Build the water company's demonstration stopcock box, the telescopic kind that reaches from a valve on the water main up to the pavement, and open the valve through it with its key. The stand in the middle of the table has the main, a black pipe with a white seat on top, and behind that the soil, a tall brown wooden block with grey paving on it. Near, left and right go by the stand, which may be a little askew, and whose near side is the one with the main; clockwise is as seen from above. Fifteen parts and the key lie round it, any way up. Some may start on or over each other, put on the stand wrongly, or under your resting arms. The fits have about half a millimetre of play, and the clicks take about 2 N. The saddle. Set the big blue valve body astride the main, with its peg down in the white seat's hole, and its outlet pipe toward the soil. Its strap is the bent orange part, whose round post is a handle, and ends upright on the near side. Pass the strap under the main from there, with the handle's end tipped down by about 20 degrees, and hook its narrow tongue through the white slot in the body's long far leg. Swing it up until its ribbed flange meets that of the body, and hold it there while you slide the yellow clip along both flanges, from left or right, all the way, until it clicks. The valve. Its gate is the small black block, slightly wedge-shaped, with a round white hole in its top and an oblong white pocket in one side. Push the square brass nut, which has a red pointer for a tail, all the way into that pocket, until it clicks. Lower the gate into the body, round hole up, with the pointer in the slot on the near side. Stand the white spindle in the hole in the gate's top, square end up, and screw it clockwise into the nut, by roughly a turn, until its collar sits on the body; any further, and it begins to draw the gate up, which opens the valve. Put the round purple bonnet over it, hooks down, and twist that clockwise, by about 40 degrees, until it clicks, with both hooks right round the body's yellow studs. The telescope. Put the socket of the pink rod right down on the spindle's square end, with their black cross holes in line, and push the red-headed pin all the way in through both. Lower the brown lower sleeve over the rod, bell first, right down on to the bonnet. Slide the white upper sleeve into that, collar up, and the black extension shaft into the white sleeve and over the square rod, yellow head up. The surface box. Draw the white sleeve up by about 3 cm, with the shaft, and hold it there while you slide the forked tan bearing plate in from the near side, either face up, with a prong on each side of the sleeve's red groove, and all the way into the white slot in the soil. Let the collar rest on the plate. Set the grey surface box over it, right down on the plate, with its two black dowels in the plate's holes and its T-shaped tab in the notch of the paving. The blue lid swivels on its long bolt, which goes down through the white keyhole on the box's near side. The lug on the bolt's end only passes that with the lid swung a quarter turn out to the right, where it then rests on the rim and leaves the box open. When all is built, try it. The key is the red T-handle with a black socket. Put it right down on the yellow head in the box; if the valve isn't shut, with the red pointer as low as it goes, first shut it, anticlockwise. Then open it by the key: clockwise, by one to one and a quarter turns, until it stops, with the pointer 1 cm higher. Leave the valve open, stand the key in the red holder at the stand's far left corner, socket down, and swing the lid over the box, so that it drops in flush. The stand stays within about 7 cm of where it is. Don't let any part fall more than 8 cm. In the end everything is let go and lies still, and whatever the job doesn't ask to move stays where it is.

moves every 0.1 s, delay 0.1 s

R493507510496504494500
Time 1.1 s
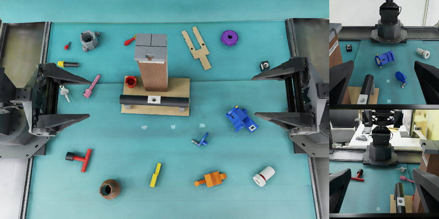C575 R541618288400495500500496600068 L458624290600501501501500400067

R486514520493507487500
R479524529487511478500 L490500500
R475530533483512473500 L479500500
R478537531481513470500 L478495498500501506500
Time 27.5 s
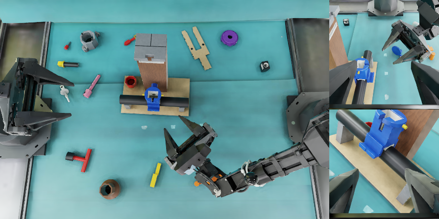C575 R502673286446527580572466560048 L450621288597523499499500400060

R516503459480494467489
R515503458478490469494
R515503458476486470500
R515502458474483473500
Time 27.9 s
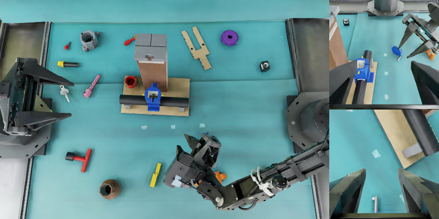C575 R509677273462564566546451574035 L450621288597523499499500400060

R514501458473481475500
R513501459472479479500
R512500459471478482500
R512498459470476486500
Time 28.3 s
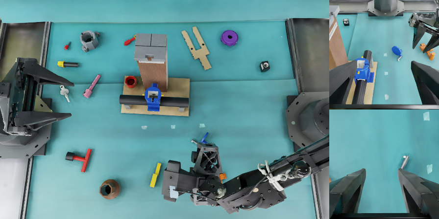C575 R516681259477591534507466594035 L450621288597523499499500400060

R512498458470476489500
R507503469477483494500
R503509479484491498500
R500507490492497500500
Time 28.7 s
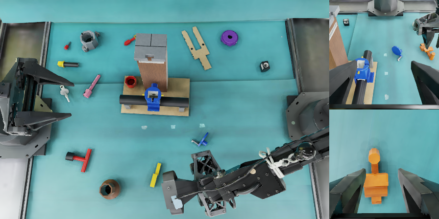C575 R520682246487599501477496597035 L450621288597523499499500400060

R499503496496500501500
hold
R499502501
hold
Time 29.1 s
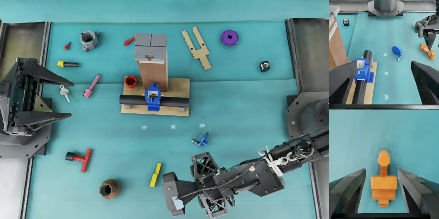C575 R521683244487599496476501597035 L450621288597523499499500400060

R498500501
hold
hold
hold
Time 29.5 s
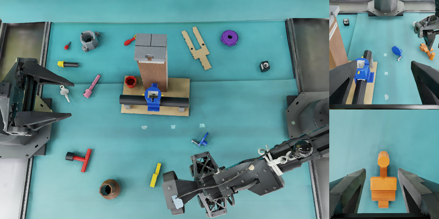C575 R520683245486599495476501597035 L450621288597523499499500400060

hold
hold
R499509501
R499518500501501499500
R498521500
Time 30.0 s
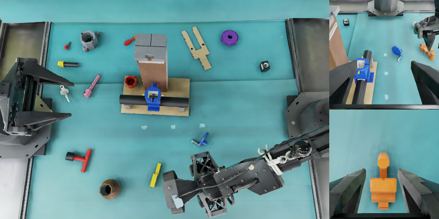C575 R520685245486599495476502597035 L450621288597523499499500400060

R498520500
R499516500
R499514501
R500512501
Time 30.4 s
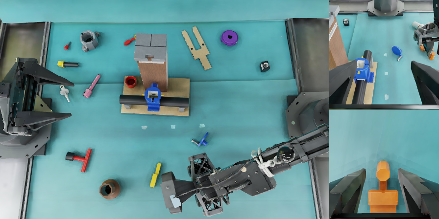C575 R519690244487599495476501597035 L450621288597523499499500400060

R500509501
R500504500
R500500500500500501500
hold
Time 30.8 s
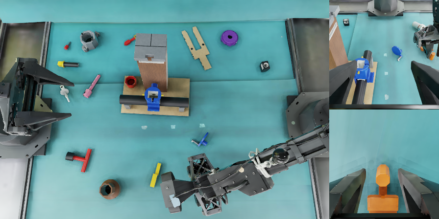C575 R519692244487599495476501597035 L450621288597523499499500400060

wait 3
R499498499
hold
R499498499
hold
hold
R500498499
hold
R500499500500500500466
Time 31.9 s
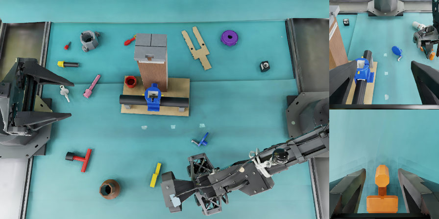C575 R519693245486599495476501597035 L450621288597523499499500400060

R500499500500500500466
R500499500500500500480
R500499500500500500488
R500499499500500500488
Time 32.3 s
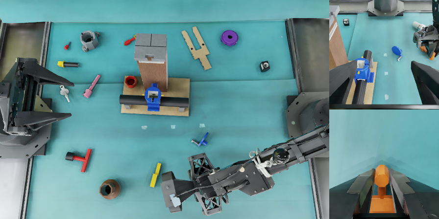C575 R519692245486599495476501597013 L450621288597523499499500400060

R500500499500500500488
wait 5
R499490500
R500481500500498500490
R504484494500485500490
R507492490500472501490
R510500487500466500490
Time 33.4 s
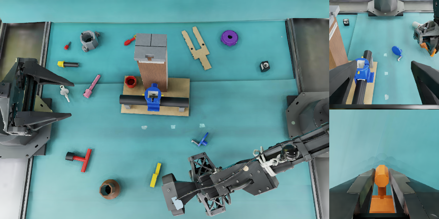C575 R520688244487599495466501594013 L450621288597523499499500400060

R513502486500465500490
R515504487501466499490
R516505487501466500490
R514505489500472499490
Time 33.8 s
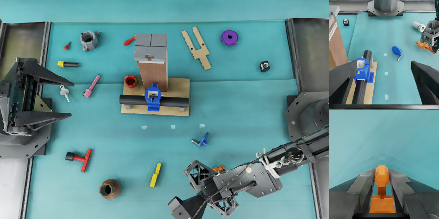C575 R523688240490599490429500570013 L450621288597523499499500400060

R512504492500478499490
R508504495500488499490
R507504497500495499490
R506503499
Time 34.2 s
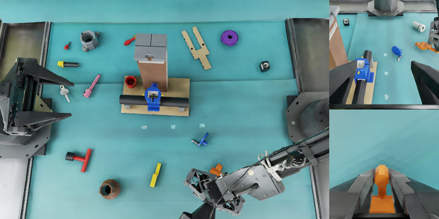C575 R526689238492599488415500552013 L450621288597523499499500400060

R504502499
R503502498
R504503499
R503502498
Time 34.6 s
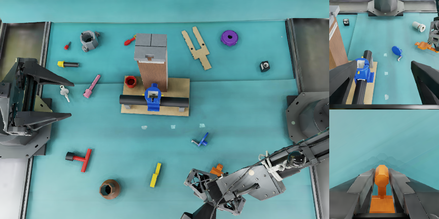C575 R526689238492599488414500551013 L450621288597523499499500400060

R503502499
hold
hold
hold
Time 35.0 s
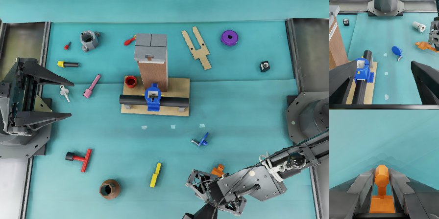C575 R527689238493599487414500551013 L450621288597523499499500400060

hold
R500503501
R501506501501500499490
R500507501
R500508501
R501510501
R501511501
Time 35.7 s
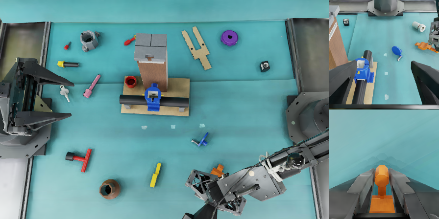C575 R527690237493599487414500551013 L450621288597523499499500400060

R501511502
R501507501
R501503501
R500503501
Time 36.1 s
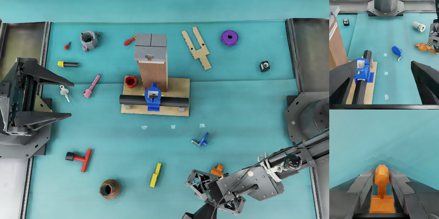C575 R527691238493599487414500551013 L450621288597523499499500400060

R500503501
R500503501
R500504501
R499503501
R499503501
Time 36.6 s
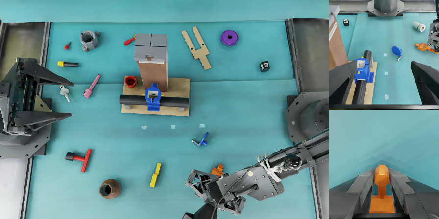C575 R527692238493599488414500551013 L450621288597523499499500400060

R500502501
hold
hold
R498499499
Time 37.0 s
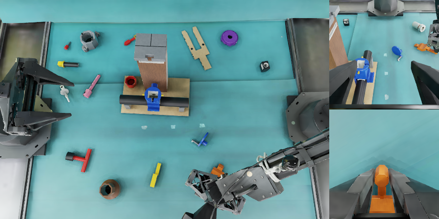C575 R527692238494599488414501551013 L450621288597523499499500400060

R498499499
hold
hold
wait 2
R500499500500500500518
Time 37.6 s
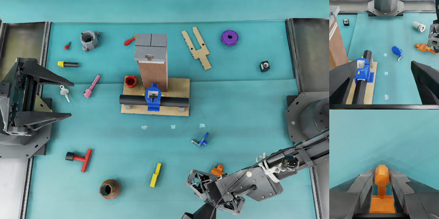C575 R527692238494599488414501551013 L450621288597523499499500400060

R500500500500500500518
R501500501500500500514
hold
hold
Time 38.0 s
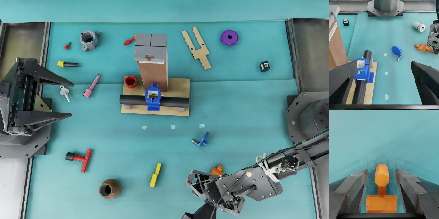C575 R527692238494599488414501551029 L450621288597523499499500400060

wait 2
R501487502
R502474504
R502469501502511499500
R501472498505522497500
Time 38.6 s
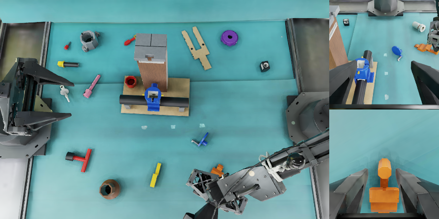C575 R528689239495599489415501552030 L450621288597523499499500400060

R500483495509529496500
R500489492511531497500
R501496492512533498500
R501500494513533499500
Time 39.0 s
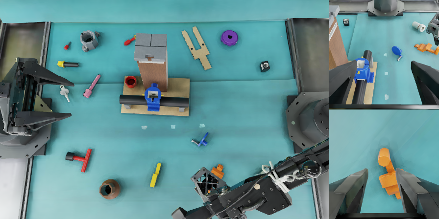C575 R528683238498600502441497581030 L450621288597523499499500400060

R500500494515534502500
R500500494515534504500
R501500493516534508500
R500499494516534510500
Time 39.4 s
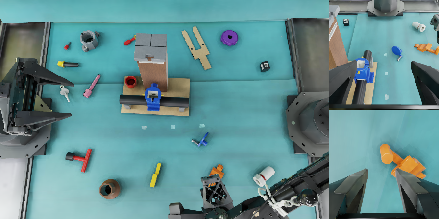C575 R529683235500598520483480597030 L450621288597523499499500400060

R499498494516533513500
R499499495516532515500
R499498495516531518500
R499498494516531519500
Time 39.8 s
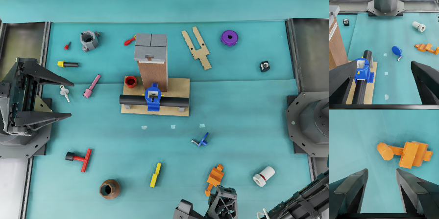C575 R529683233498592539530463588030 L450621288597523499499500400060

R499498495515530522500
R499497496515529523500
R499496495514527525500
R500496495514526527500
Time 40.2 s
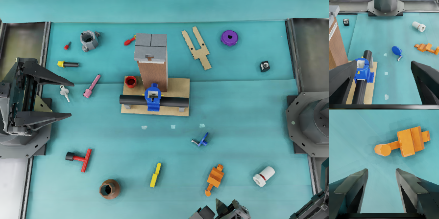C575 R529684231493582557570464561030 L450621288597523499499500400060

R499497495513525529500
R500496495512524530500
R499499502509516522500
R497503508507509514500
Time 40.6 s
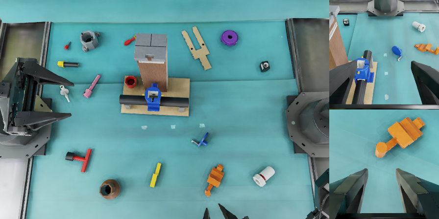C575 R529684230488570571594486531030 L450621288597523499499500400060

R497502507504504507500
R499501506503502503500
R499500506
R500500506
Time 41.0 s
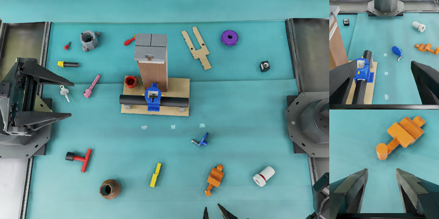C575 R529685230486567573597493525030 L450621288597523499499500400060

R500500505
R500499505
R500499505
R500499503
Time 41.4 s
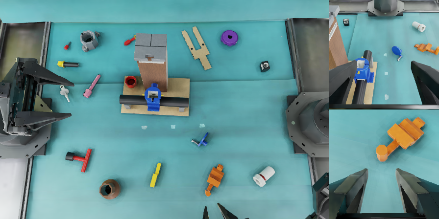C575 R529685231485566574597493525030 L450621288597523499499500400060

R500500503
hold
hold
hold
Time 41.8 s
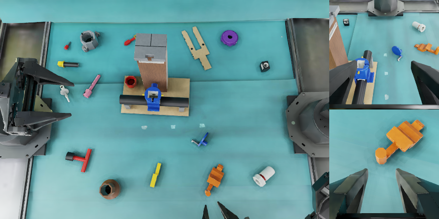C575 R529685231486565574597493524030 L450621288597523499499500400060

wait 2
R498501507
R496503514501500499500
R494505516
R494506515
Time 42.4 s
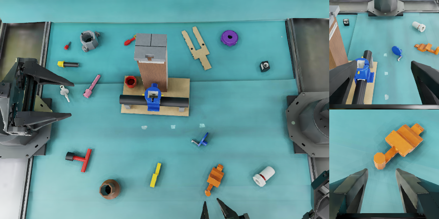C575 R528686235487564576597492524030 L450621288597523499499500400060

R496506512
R497505509
R497501506
R497499504
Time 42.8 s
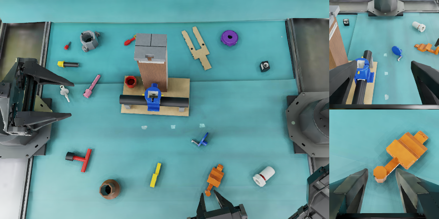C575 R527690239487564576597491524030 L450621288597523499499500400060

R499498499
R499498495
R499497494
R499497494
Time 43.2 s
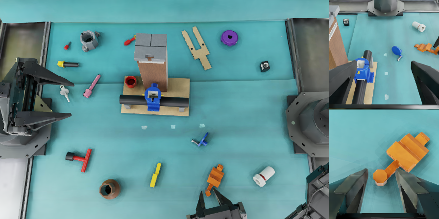C575 R527691240487564576597491524030 L450621288597523499499500400060

R499497495
R499497495
R499497495
R499497496
R500497497
R500498497
R500498497
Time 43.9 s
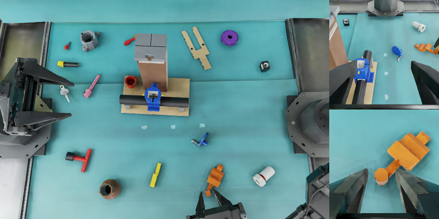C575 R527691240487564576597492524030 L450621288597523499499500400060

R501499498
R500498499
hold
hold
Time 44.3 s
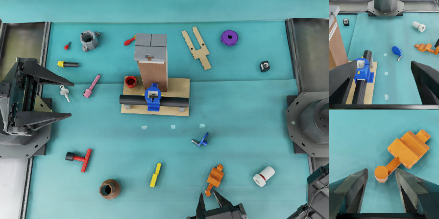C575 R527690239487564575597492524030 L450621288597523499499500400060

hold
R500499500500499500471
R500500501500499500471
R500500500500499500484
R500501501500500500488
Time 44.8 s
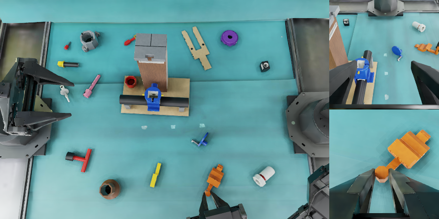C575 R527690239486565575597493524013 L450621288597523499499500400060

R500501501500500500488
R501501501500499500488
hold
hold
hold
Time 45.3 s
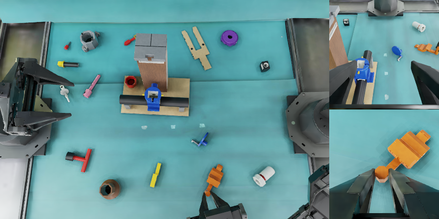C575 R527690239486565575597493525013 L450621288597523499499500400060

hold
L512502498507504508490
L524503496515507516490
L536508495520512522484
L540512492522516525489
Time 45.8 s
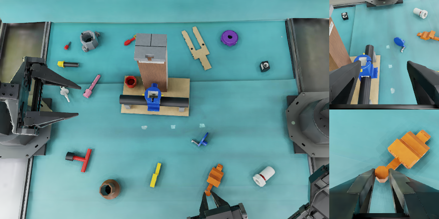C575 R527690239486565575597493525013 L455623287593535497492513401048

L541519490520520526484
L541522487518523525489
L539528485515526524494
L537530484512529522500
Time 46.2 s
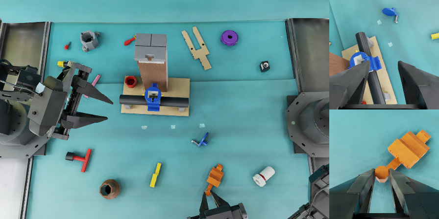C575 R527690239486565575597493525013 L469632283574566488458531414030

L534534482508531520500
L532536481505533519500
L529540480501534517500
L527542480497535516500
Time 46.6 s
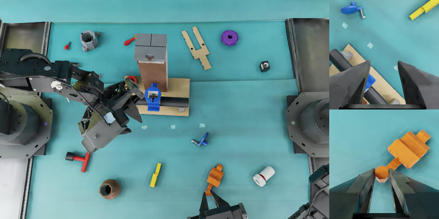C575 R527690239486565575597493525013 L481647277545585472420523444030

L524544481493535513500
L521545480489536512500
L518547481485536509500
L515548481482535507500
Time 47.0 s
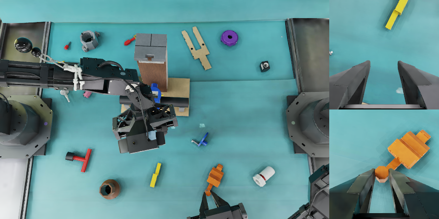C575 R527690239486565575597493525013 L490667270510587452401504486030

L511544484480529504500
L508538486480525502500
L504523487485515500500
L502512487491508499500
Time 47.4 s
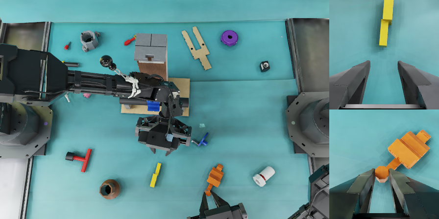C575 R527690239486565575597493525013 L493687265484575436403498522030

L502498491495503498500
L502491493497502498500
L502486495498501497500
L502485496498501497500
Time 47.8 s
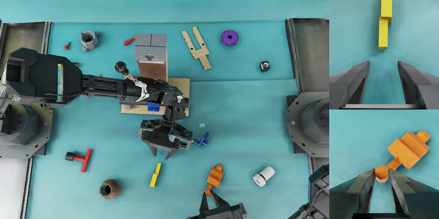C575 R527690239486565575597493525013 L493692263480572433403497526030

L502485496498501497500
L501485495498501497500
L502486496499501497500
L502488498
